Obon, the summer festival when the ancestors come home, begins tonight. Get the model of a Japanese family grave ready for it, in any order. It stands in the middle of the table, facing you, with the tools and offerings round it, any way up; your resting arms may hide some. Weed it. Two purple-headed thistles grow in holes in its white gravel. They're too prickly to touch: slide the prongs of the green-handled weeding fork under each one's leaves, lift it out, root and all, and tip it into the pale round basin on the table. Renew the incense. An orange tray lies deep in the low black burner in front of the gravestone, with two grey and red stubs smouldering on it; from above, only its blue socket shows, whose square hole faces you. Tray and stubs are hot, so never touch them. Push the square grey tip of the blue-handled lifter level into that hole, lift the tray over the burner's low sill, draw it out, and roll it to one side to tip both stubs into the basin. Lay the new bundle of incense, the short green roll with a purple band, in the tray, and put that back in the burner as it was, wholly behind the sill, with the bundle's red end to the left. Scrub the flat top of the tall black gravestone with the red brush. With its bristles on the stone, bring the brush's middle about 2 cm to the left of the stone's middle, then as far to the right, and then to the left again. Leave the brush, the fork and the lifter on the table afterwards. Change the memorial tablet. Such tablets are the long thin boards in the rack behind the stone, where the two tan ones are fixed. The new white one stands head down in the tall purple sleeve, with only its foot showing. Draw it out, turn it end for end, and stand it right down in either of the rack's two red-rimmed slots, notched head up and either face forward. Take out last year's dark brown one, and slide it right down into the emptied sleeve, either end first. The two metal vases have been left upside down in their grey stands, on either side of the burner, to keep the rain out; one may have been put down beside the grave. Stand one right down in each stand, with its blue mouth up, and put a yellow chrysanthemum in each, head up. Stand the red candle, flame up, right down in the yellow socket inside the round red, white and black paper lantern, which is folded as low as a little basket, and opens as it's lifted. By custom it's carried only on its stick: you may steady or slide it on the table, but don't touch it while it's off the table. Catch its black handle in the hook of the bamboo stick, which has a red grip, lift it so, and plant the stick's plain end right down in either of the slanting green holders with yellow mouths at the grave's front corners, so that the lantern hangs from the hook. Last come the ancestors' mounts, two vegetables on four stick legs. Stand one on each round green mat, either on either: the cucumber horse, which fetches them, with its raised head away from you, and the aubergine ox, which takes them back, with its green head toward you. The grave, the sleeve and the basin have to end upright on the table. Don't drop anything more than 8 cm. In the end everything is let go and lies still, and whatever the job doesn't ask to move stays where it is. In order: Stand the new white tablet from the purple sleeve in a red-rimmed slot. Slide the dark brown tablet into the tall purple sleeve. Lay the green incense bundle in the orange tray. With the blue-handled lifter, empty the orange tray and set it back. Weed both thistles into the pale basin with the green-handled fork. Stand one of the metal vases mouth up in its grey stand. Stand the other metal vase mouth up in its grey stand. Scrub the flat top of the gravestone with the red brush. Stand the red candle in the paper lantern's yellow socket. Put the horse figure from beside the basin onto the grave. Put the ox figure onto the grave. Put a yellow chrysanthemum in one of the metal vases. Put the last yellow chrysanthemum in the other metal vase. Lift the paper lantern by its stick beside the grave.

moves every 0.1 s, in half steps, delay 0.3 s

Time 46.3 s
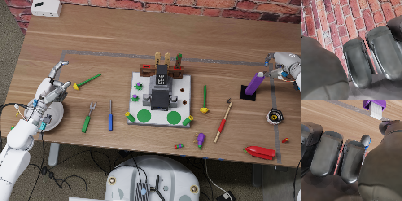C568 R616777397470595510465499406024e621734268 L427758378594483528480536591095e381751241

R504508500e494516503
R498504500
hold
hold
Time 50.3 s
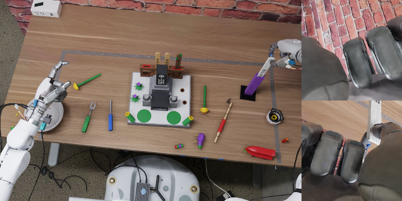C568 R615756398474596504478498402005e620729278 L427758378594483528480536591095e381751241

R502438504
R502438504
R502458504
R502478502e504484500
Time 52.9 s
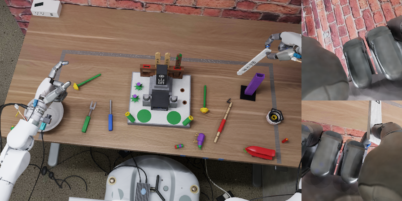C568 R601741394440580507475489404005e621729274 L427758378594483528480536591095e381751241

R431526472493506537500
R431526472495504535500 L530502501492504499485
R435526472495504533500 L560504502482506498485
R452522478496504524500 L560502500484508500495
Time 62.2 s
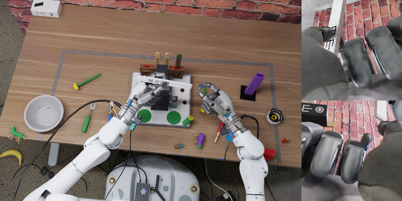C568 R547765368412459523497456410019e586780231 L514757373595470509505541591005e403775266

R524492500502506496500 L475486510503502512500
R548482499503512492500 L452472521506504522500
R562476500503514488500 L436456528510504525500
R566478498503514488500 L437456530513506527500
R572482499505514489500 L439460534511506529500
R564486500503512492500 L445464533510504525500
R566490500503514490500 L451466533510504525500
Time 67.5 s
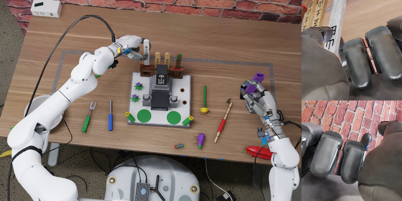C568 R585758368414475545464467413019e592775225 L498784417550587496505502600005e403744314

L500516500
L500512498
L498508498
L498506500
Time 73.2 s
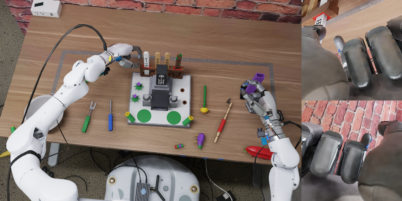C568 R584759369413477544464468413019e593774227 L486797417552585495504503600019e400747309

R467502531500488474500 L461448474498492476500
R471498531500490476500 L462454476498492478500
R469498533502490474500 L459456474498492478500
R463502538501490472500 L457456470496490474500
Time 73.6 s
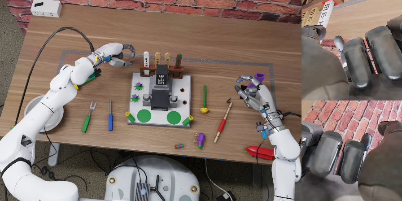C568 R578759375407495538465475410019e599771233 L478784413568574498498506600019e391745300

R465500533500490476500 L457462474496490478500
R465500535500490476500 L457466470498492480500
R462504542499490472500 L452464464498492476500
R463502538500490476500 L453472468498492478500
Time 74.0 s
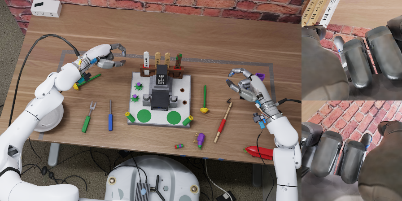C568 R572760380406510532467480408019e604768240 L471777408578563500493509599019e384742292

R460500540502490476500 L453478466496492478500
R458506544501490472500 L450474463496490476500
R462504540500490476500 L453480468496490480500e483486449
R462502540500490476500 L452484464496492480500e487492449
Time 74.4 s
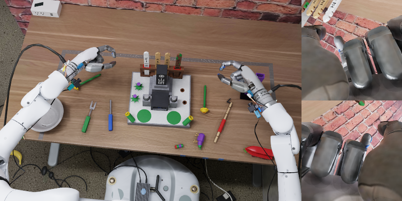C568 R565762387407527526470485406019e608764250 L463769402587549504489512599019e379737283

R456508546501490472500 L446480459495490472500
R462504540502490476500 L451486468496492478500
R460504540500490476500 L451496467494492480500
R458510546499490470500 L444488463496490474500e493498448
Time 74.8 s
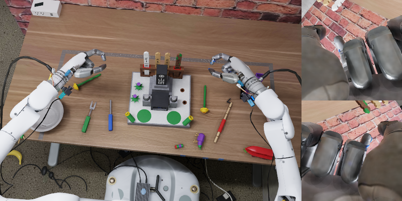C568 R556764395412544519474490404019e610760261 L453763395594533509485517597019e375733274

R463504538502490478500 L455498468496492482500e497526446
R462502540502490476500 L449498467494488476500
R458514544501488470500 L445486467495486470500
R463504532500490480500 L459492474496492478500e506550441
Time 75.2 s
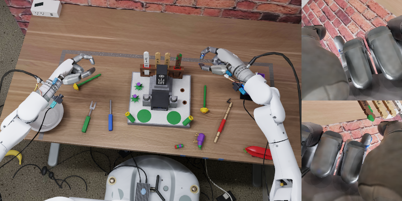C568 R548766402420559513479494402019e609756274 L445761389597519513483522596019e374730266

R471504529502492482500 L466498475496492482500e511554445
R475512531502492478500 L464486481500490478500
R468514527500490478500 L466488479498492478500
R478502520501494486500 L479498486499494486500
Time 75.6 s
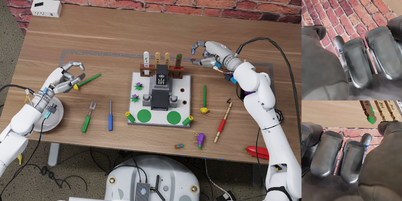C568 R542770409431571509485498401019e606752284 L436759383598504519481528594019e374737255

R485502515501496488500 L483498488499494488500
R489508515499496488500 L485496489499496488500
R489510513499496488500 L485498489499496488500
R489506511501496490500 L487498491499496490500
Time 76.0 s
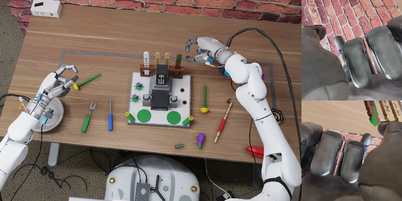C568 R538772412439579506489499401019e603750291 L432758380597493523480531593019e376742249

R491504511501496492500 L487498491499496490500
R491506511499496492500 L487498491499496492500
R491508511499496490500 L487498491499496492500
R493504507501498492500 L491498495499498494500
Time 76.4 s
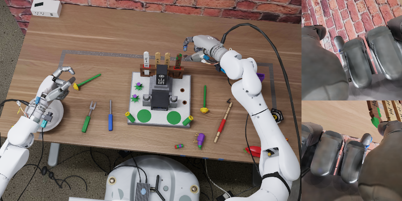C568 R535774414445583504492500400019e601748295 L429758379596486526480534592019e376743246

R496500504 L496498496
hold
hold
hold
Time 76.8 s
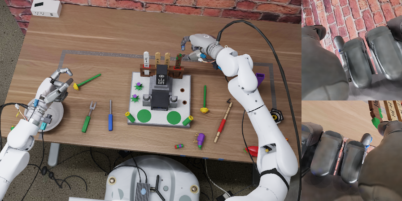C568 R534775416449586503493500400019e600747297 L428758378595483527480535591019e377744245

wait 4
R494514501
R490528501
R486536499498498502500
R486538497
R488530499
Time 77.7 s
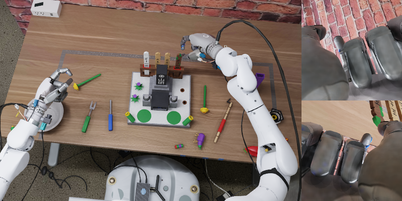C568 R533777416449586504493501400019e599748297 L427757377595483527480535591019e377744245

R490526499
R494520499
R496516496
R496510496498500500494
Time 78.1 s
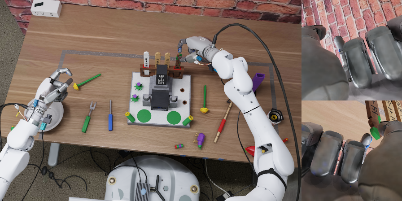C568 R531782417448586503494500400019e598749297 L427757377595483527480535591019e377744245

R498506498498500500494
R500504498500500500491
R502502500500500500492
R500502498500500500495
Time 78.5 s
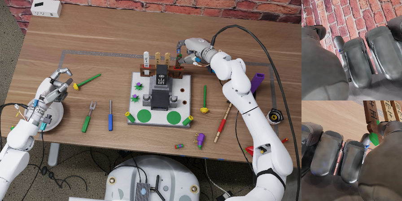C568 R530784416448586503494500400015e597750297 L427757377595483527480535591019e377744245

hold
hold
hold
R500490500500500498504
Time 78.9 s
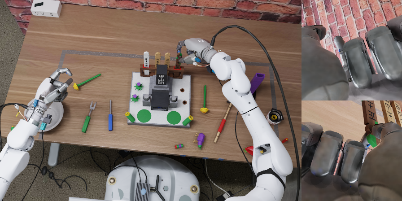C568 R530784416448586503494500400005e597750297 L427757377595483527480535591019e377744245

R502480500
R500462502
R500450504
R500440504
R502438504
R502436504
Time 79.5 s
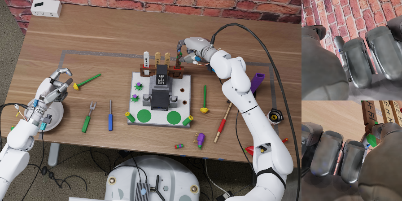C568 R530778416449586502494499400005e598748298 L427757377595483527480535591019e377744245

R500436504
R500434504
R500432504
R500454504
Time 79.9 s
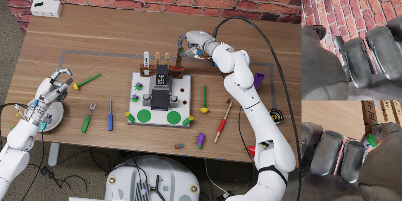C568 R531768416449586502494499400005e598744300 L427757377595483527480535591019e377744245

R498478502
R498496498
hold
hold
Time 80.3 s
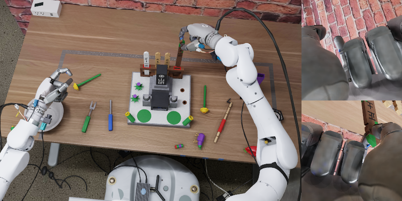C568 R531761417449586503493500400005e598742302 L427757377595483527480535591019e377744245

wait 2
R535478493500502500500
R573456485500506500500
R591450487502508500500
R581460486
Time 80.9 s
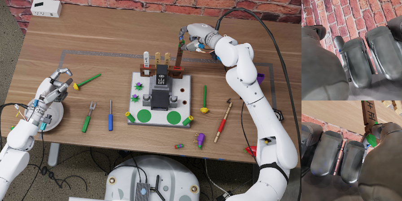C568 R532760416449586502494499400005e600741301 L427757377595483527480535591019e377744245

R569472485500504500500
R571476485
R573476485500504498500
R575480487500506498500
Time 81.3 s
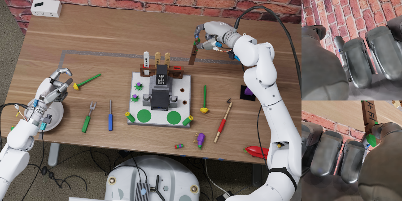C568 R549751412449586505490499401005e607737295 L427757377595483527480535591019e377744245

R577482489500506500500
R577484487500506500500
R577486487
R577486485500504498500
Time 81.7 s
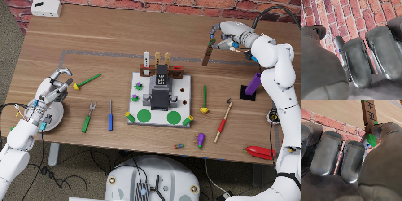C568 R561747410449586506488499401005e611735291 L427757377595483527480535591019e377744245

R579488485500506498500
R579488486500506500500
R579490486
R581492486500506500500
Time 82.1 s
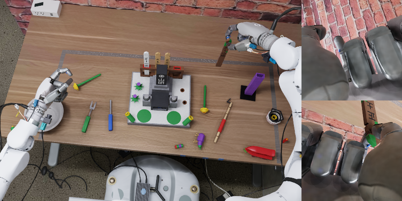C568 R577744406450586507485499401005e616732285 L427757377595483527480535591019e377744245

R579492485500506498500
R577494485500506498500
R577494485500506500500
R577494485500506500500
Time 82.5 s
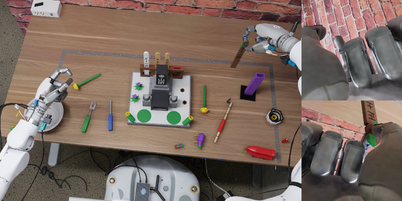C568 R591742403451587509482500402005e619729281 L427757377595483527480535591019e377744245

R549498491
R541500492
R541502490500502500500
R549500491
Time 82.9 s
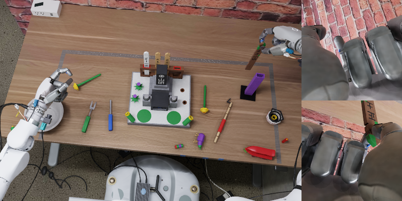C568 R602741401451587510479500402005e620727279 L427757377595483527480535591019e377744245

R539498492500504500500
R530500495
R518498496
R514504497
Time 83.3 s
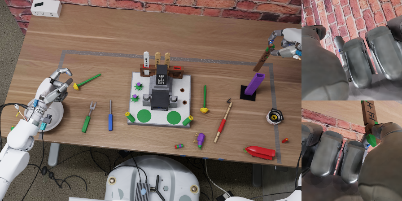C568 R610741399451587511478499403005e621726278 L427757377595483527480535591019e377744245

R514506497500502500500
R516510498
R516510498
R516510497
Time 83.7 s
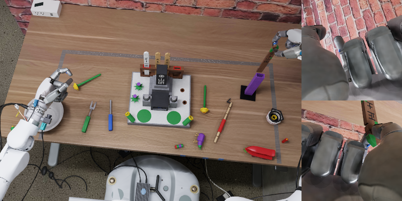C568 R612742399451587511477499403005e621726277 L427757377595483527480535591019e377744245

R514508497
R510504499
R506500499
hold
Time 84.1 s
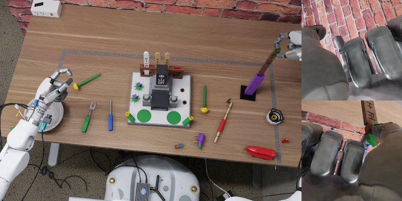C568 R614744398451587511477499403005e621726277 L427757377595483527480535591019e377744245

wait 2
R500504500
R500510498
R500516498
R498516498
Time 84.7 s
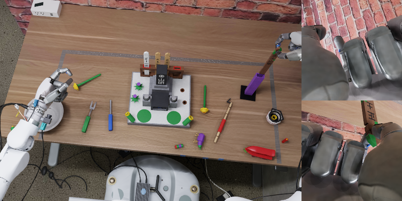C568 R615744398451587511476499403005e621726276 L427757377595483527480535591019e377744245

R498516500
R500514500
R500514500
R500516500
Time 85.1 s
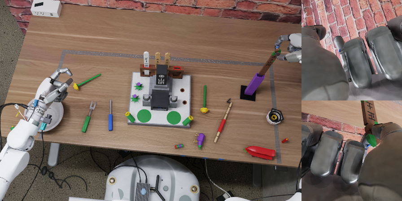C568 R615747398451587511476499403005e621727276 L427757377595483527480535591019e377744245

R500518500
R500518500
R502510500
R502504500
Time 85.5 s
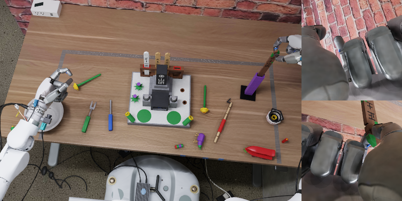C568 R614749398451587511477499403005e621728275 L427757377595483527480535591019e377744245

hold
hold
R502514500
R500528500
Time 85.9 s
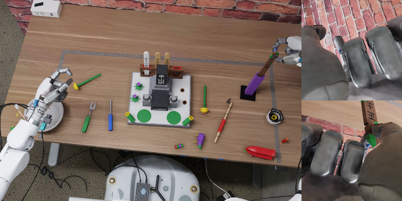C568 R614751398451587511477499403005e621728275 L427757377595483527480535591019e377744245

R500546498
R500554498
R502560498
R500562498
R498562498
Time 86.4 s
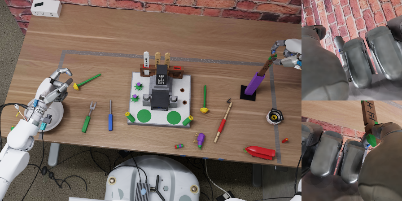C568 R615757398451587512476500403005e621730274 L427757377595483527480535591019e377744245

R498562498
R498562498
R498562498
R498560496
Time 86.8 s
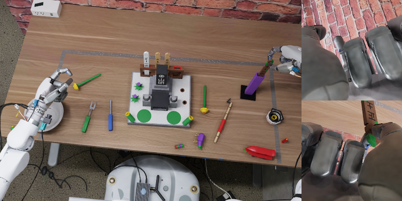C568 R615769398452587512476500403005e620734273 L427757377595483527480535591019e377744245

R498556496
R498540498e490518505
R498534498
R498528500
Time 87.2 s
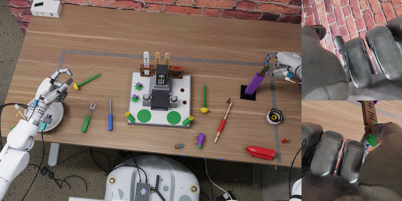C568 R615778398452587512476500403005e619737273 L427757377595483527480535591019e377744245

R498528500
R498524498
R498518498
R498516498
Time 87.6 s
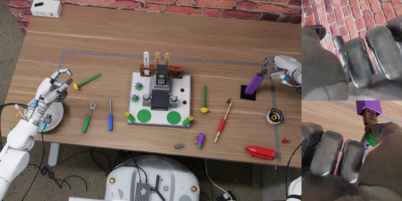C568 R615784398452587512476500403005e618739274 L427757377595483527480535591019e377744245

R498516500
R498520498
R498520498
R498512500
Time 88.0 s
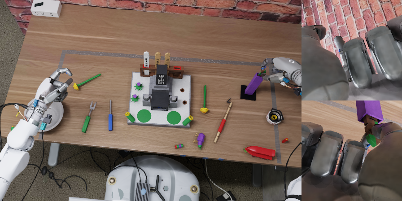C568 R615787398451587512476500403005e618741274 L427757377595483527480535591019e377744245

R498508500
hold
hold
hold
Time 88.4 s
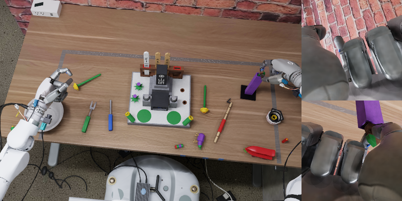C568 R615789398451587511476499403005e617741274 L427757377595483527480535591019e377744245

R498500500498500500520
R498500500498500500520
R500500500500500500512
hold
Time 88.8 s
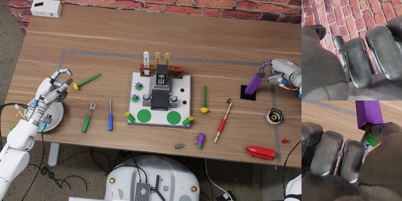C568 R615789398451587511477499403008e617741274 L427757377595483527480535591019e377744245

hold
hold
hold
hold
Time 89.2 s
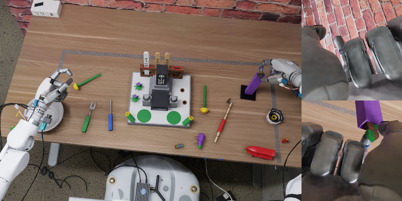C568 R615789398451587511477499403019e617741274 L427757377595483527480535591019e377744245

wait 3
R504490500
R506480499
R512464499
R516454498
R520446500
R520444500
R490464483491494489500
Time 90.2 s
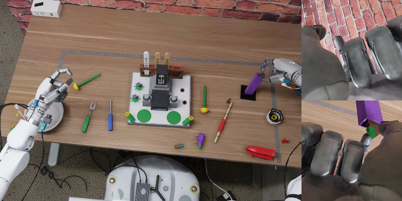C568 R616784397451587510477498403019e618739274 L427757377595483527480535591019e377744245

R459486468482488478500
R456494476488490483500
R453502472491490485500
R448510461486490481500
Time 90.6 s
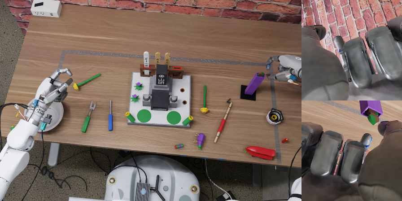C568 R615778394457590503480494402019e620736273 L427757377595483527480535591019e377744245

R442508461486488481500
R442510461488488483500
R440514457490488483500e501510486
R435514454490486483500e499514486
